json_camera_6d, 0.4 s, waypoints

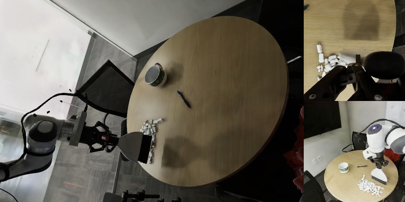R -172 176 865, 90 26 35, -14 93 -33, 39. Camera 757, -68 -36 -64
{"arm": {"position": [-0.172, 0.176, 0.865], "rotation": [0.408, -0.248, -0.879, -0.144, 0.933, -0.330], "gripper": 0.039}}

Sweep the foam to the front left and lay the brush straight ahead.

{"arm": {"position": [-0.145, 0.115, 0.868], "rotation": [0.407, -0.362, -0.839, -0.049, 0.908, -0.415], "gripper": 0.000}}
